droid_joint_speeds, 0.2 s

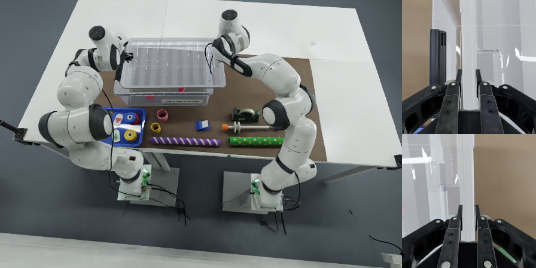R joints 16 25 15 -78 -13 111 29, 652 -75 228, 18 1 -98, 9 -100 1, 20. L joints -5 -12 8 -128 0 142 2, 586 485 242, 41 4 -91, 9 -100 0, 21. Camera -240 -4 1171, 39 2 -92, 7 -100 1

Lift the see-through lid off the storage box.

[-0.35, -0.30, -0.11, -0.43, 0.19, 0.17, -0.46, 1.00, -0.15, 0.07, -0.35, 0.06, 0.23, -0.02, -0.65, 1.00]
